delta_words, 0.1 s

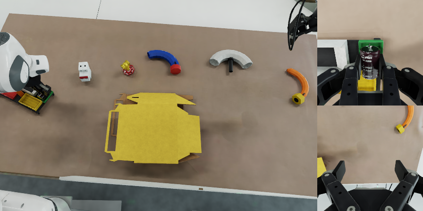R 456 584 489, 2 100 -1, 100 -2 -10, 87. L -474 918 491, -1 100 1, 89 1 -45, 30. Camera 965, 1 90 43, 100 -2 0

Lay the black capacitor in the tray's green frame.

R open 1 L right 2 near 2 tipaway 0 open 11
